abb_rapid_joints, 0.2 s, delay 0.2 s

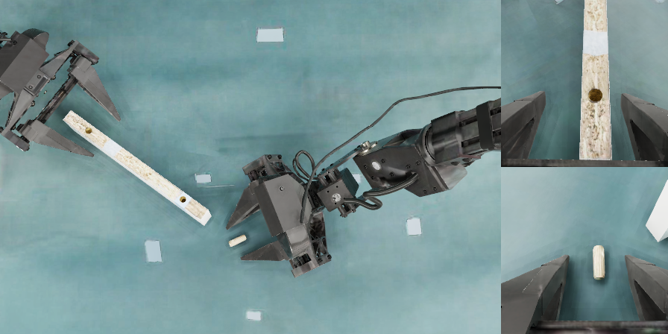R joints 1 30 35 -35 -38 18, -88 28 12, -37 78 -50, 91 43 -1, 40. L joints 55 18 64 95 -60 -8, 54 213 28, -49 -71 -50, -82 58 -1, 52. Camera -166 2 797, 22 1 -98, 0 -100 -1
T_ROB_R: MoveAbsJ [1.2,29.9,34.7,-34.9,-37.8,18.3], vmax, fine, tool0;
T_ROB_R: g_MoveTo 39.5;
T_ROB_L: MoveAbsJ [55.5,18.0,64.3,95.3,-60.2,-8.3], vmax, fine, tool0;
T_ROB_L: g_MoveTo 52.2;

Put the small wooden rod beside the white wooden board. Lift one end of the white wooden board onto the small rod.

T_ROB_R: MoveAbsJ [0.9,30.7,34.5,-35.7,-37.7,18.6], vmax, fine, tool0;
T_ROB_R: g_MoveTo 0.0;
T_ROB_L: MoveAbsJ [54.7,17.5,65.2,95.1,-59.6,-8.2], vmax, fine, tool0;
T_ROB_L: g_MoveTo 0.0;
